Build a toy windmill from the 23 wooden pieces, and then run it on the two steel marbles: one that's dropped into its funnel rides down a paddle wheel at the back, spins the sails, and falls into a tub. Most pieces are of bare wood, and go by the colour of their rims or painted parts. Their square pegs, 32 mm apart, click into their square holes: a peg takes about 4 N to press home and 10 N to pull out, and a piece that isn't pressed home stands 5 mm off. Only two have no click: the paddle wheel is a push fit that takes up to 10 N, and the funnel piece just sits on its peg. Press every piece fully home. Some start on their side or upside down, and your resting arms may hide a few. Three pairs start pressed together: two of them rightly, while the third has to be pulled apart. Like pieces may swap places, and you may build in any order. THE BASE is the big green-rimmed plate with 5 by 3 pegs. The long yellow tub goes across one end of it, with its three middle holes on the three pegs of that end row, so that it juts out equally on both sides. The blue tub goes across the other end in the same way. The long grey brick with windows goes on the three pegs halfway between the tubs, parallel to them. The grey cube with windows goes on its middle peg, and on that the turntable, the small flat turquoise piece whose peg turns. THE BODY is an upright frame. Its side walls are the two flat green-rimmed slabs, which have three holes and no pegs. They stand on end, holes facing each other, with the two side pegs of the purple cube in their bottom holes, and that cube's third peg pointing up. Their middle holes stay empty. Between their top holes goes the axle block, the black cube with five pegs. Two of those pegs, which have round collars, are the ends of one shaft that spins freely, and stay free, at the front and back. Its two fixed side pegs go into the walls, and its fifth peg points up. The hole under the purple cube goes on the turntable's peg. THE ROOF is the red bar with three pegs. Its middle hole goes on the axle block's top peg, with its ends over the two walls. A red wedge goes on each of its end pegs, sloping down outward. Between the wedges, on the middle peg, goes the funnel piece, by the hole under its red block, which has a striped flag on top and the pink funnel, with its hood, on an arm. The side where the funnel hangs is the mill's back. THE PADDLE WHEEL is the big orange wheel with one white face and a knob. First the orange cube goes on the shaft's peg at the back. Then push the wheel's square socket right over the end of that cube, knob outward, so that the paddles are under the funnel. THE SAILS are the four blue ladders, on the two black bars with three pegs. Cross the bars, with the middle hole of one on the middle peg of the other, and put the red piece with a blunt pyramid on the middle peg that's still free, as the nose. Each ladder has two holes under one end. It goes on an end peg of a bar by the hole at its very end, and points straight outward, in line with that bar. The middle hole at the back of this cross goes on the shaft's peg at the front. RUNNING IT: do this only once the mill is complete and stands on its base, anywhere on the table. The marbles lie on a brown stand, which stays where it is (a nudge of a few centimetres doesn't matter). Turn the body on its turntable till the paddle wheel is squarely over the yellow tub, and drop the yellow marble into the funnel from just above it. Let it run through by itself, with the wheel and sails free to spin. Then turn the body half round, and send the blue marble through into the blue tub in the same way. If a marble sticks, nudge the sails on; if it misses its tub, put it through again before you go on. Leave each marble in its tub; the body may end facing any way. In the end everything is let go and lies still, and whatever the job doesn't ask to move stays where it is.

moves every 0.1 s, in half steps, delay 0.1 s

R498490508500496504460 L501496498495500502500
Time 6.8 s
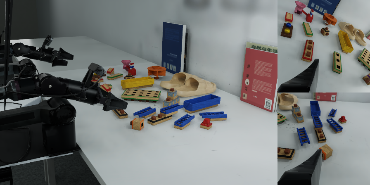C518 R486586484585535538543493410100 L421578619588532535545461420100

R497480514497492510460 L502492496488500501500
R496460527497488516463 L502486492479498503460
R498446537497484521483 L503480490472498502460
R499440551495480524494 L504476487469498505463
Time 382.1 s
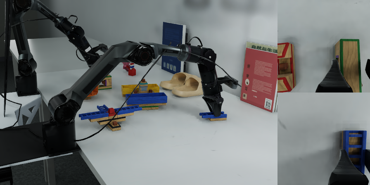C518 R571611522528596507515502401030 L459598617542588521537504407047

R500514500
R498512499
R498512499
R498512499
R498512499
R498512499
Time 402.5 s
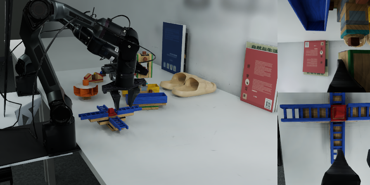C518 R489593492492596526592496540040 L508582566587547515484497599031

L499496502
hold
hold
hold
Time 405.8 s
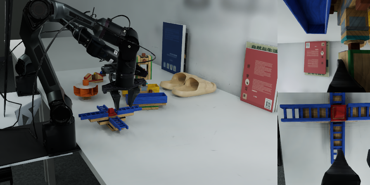C518 R489593492492596526592496540040 L507584565588546514486497599031

L500508504
L500510504
L497528505500500504490
L494546504500500509490
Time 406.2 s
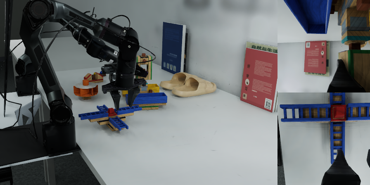C518 R489593492492596526592496540040 L507584565588545514486497599031

L488572501502500514490
L484590501502500519490
L481594502501500521490
L481590502501500521490
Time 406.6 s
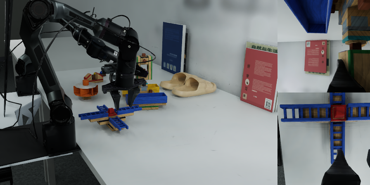C518 R489593492492596526592496540040 L508584565589544514486497599031

L481590502501500521490
L490548506501498512490
L497508510502496501490
L497514510
L496520507
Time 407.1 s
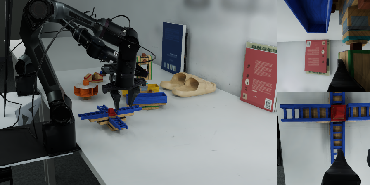C518 R489593492492596526592496540040 L508584565589544514486497599031

L496520507
L496520507
L496520507
L496520507
L496518507
L497516505
L497516505
L497516505
L497514505
L498514504
L496512503
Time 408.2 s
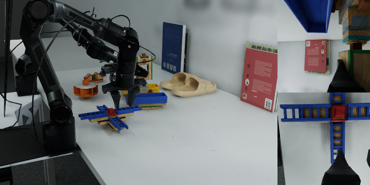C518 R489593492492596526592496540040 L508584565589544514486497599031

L497512501
L497510501
L497510501
L497510501
L497510501
L497510501
L497510501
L497510501
L497510501
L497510501
L497494501
L497478501
L497476501
L497476501
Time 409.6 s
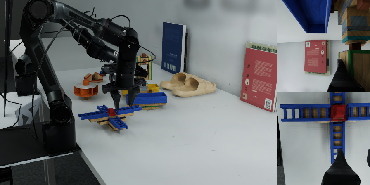C518 R489593492492596526592496540040 L508584565588545515486495599031

L497478501
L499480502
L500482500
L500484500
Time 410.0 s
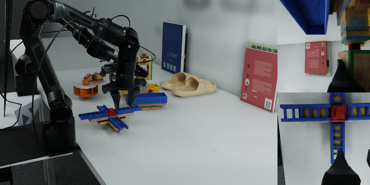C518 R489593492492596526592496540040 L507585565588546515486494599031

L499484502
L500484500
L500484500
L499484502
L499484502
L500484500
L500486500
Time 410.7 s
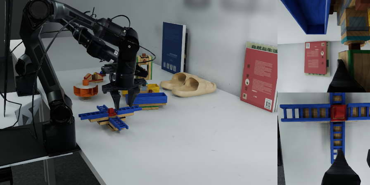C518 R489593492492596526592496540040 L507585565588546515486495599031

L500486500
L500488500
L500488500
L501488498
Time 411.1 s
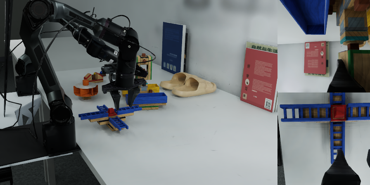C518 R489593492492596526592496540040 L507585566587546515485495599031

L502488496
L502490496
L501490498
L503490499
